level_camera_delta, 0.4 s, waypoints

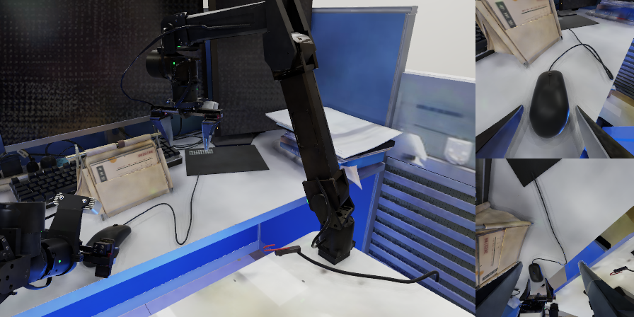R -116 276 718, 0 100 -5, 95 -1 -30, 87. L -269 407 503, 21 49 85, 97 -1 -23, 79. Camera 433, 0 40 91, 100 0 0

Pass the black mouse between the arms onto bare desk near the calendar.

R500500500500500500501 L495442479499500500509
